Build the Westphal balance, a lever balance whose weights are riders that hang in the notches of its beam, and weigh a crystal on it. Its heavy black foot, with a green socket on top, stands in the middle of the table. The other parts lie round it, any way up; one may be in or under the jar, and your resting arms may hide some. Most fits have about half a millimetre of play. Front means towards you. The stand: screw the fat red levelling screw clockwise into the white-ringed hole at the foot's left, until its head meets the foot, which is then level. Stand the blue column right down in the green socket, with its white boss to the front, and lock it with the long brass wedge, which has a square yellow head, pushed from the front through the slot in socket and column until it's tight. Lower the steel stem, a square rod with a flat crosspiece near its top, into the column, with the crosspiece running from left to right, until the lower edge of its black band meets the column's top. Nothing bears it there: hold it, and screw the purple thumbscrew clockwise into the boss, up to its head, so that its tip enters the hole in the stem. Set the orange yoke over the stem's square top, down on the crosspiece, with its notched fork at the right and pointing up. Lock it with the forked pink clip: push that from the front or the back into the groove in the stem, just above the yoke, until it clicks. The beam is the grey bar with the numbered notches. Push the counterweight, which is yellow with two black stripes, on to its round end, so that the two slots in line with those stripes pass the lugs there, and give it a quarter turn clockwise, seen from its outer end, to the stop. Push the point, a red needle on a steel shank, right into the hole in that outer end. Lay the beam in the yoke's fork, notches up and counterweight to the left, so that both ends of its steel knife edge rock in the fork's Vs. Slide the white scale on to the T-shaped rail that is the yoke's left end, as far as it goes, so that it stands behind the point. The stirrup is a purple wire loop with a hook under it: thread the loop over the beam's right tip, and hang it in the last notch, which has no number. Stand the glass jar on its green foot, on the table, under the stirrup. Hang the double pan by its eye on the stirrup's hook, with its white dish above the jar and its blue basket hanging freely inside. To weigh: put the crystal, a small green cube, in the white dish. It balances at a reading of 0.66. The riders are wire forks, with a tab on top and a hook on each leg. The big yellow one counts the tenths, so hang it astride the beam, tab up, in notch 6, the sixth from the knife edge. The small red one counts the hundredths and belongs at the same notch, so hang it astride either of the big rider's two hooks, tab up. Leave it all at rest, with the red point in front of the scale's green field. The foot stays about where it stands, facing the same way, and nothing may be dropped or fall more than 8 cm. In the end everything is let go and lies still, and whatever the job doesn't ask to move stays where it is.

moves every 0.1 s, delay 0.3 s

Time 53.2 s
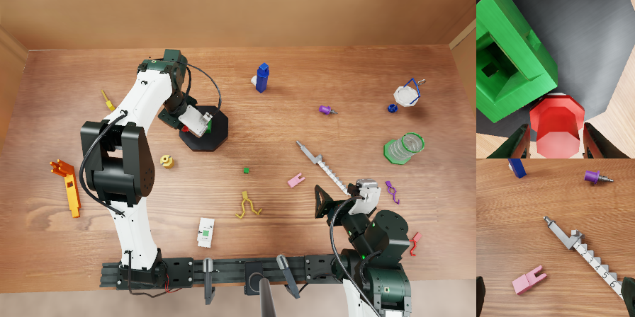C571 R562666287480547586597522510095 L458685340500600503445503416037

L500500500500477499500
L500500500499455499500
L500501499498436498500
L500500499498426498500
L500500499498422498500
L500500499498419498500
L500500499498418498500
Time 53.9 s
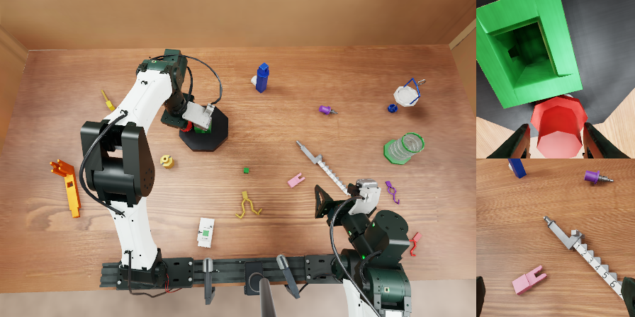C571 R562666287480547586597522510095 L458685341500600503481503402038

L500500499498418498500
L500500499498418498500
L500500499498418498500
L500500499498418498500
L500500499498417498500
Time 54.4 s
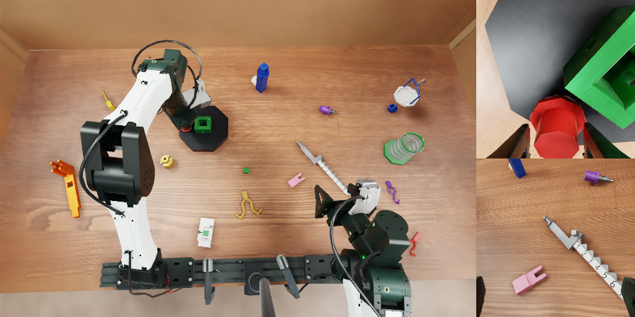C571 R562666287480547586597522510095 L459685341500600501569501428038

L500500499498417498500
L500500499498417498500
L500500499498418498500
L500500499498418498500
L500500499498418498500
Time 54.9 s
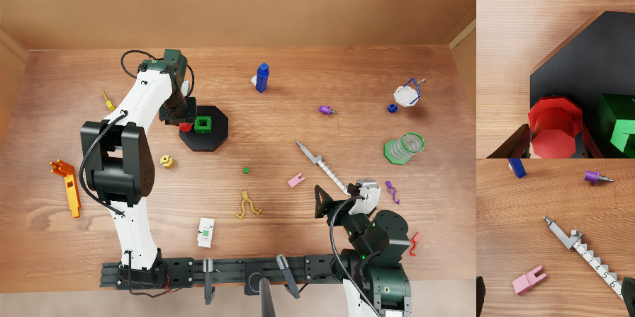C571 R562666287480547586597522510095 L458685341501600500599499517038

L500500499498418498500
L500500499498418498500
L500500499498417498500
L500500499498440498500
L500500499499462499500
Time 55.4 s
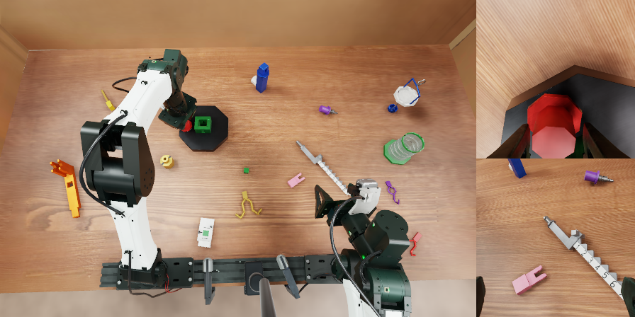C571 R562666287480547586597522510095 L458685342502600501541498591038

L500500499499481500500
L500500499499490500500
L500500499499494500476
L500500499500496500476
L499500500500497500488
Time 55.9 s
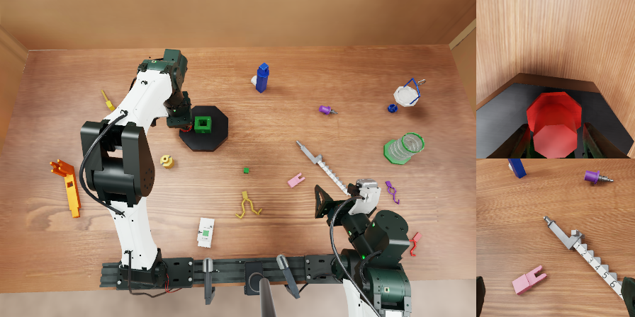C571 R562666287480547586597522510095 L458685341503600501484499599038

L499500499500498500489
L500500499500498500489
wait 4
L499500499500521501490
L499501499501543502490
L499502499501562502490
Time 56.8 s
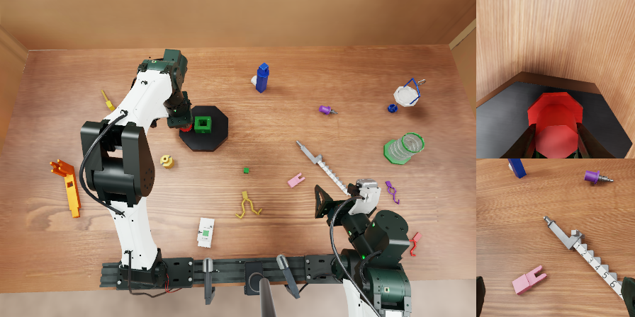C571 R562666287480547586597522510095 L458685341503600501481499598026

L500504499501572502490
L500505499501577502490
L500506499501580503490
L499506500501581503490
L499505500501582503490
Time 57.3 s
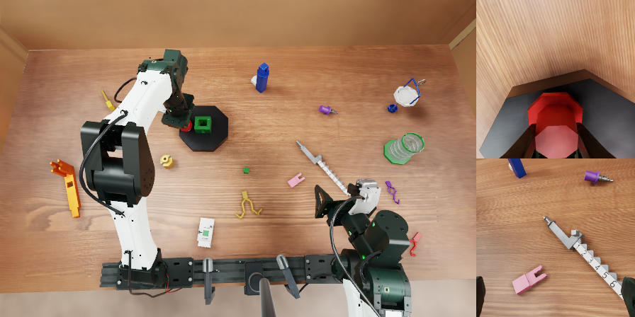C571 R562666287480547586597522510095 L458685341503600501533498594026

L499505500501577503490
L499506500501571502490
L500505501501560502490
L499505501501551502490
L499505501501541502490
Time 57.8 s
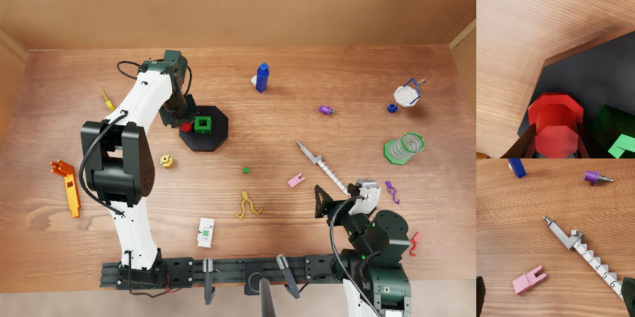C571 R562666287480547586597522510095 L459685341502600500595498531026

L499506501501534502490
L499506501501527501490
L499506501500523501490
L499505501500521501490
L499504501500520501490
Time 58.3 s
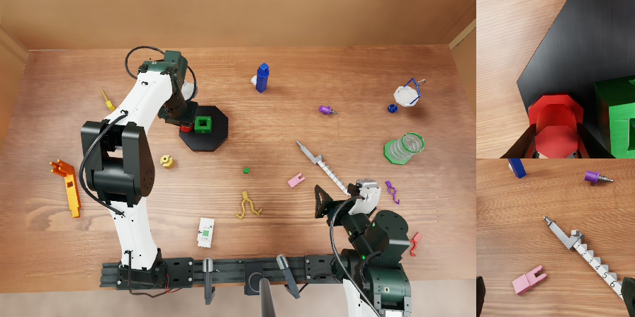C571 R562666287480547586597522510095 L459686341501600500597499478026

L499504501500520501490
L499503501500519501490
L499503501500519501490
L499503501500519501490
L499504502501519501490
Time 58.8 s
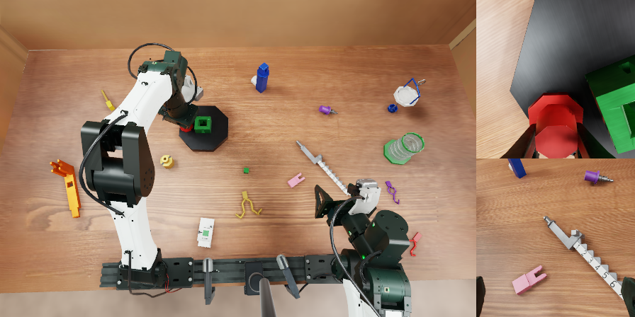C571 R562666287480547586597522510095 L459686341501600500590500457026

L499506502501520501490
L499506501500520501490
L500505501500520501490
L500505501500519501490
L499504501500519501490
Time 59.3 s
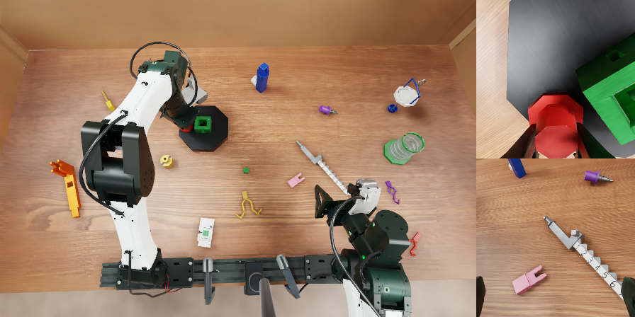C571 R562666287480547586597522510095 L459686341500600501580500440026

L500504501500520501490
L500504501500520501490
L500503501500520501490
L500503501501520501490
L500503502501520501490
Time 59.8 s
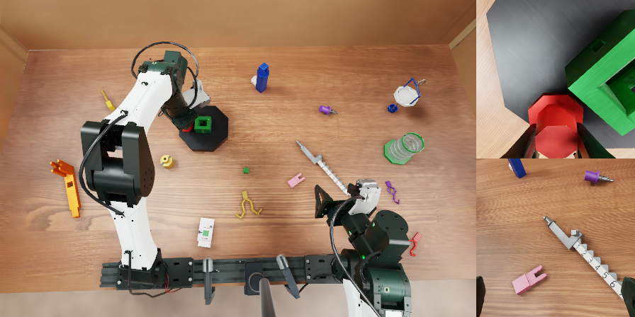C571 R562666287480547586597522510095 L459686340500600501567501426026

L500503501500520501490
L500502501500520501490
L500502501500520501490
L500502502501520501490
L500502502500520501490
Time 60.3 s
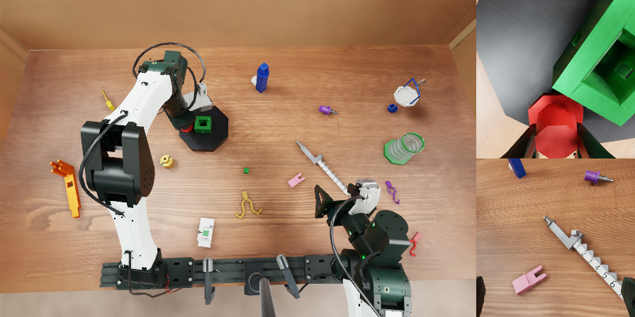C571 R562666287480547586597522510095 L459686340500600501552501414026

L500502501500520501490
L500502501500521501490
L500500500500500500490
L500500500500500500490
hold
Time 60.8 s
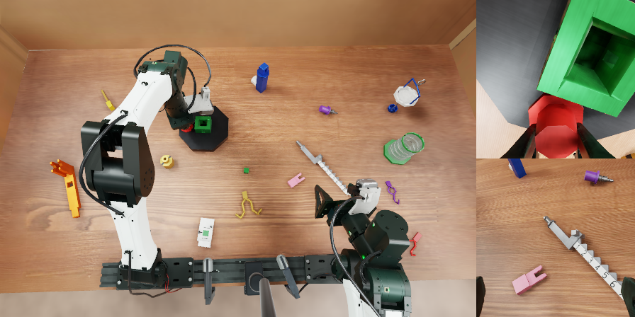C571 R562666287480547586597522510095 L459686340500600502535502406026

hold
hold
L500500500500500500517
L500500500500500500517
L500500499500500500512
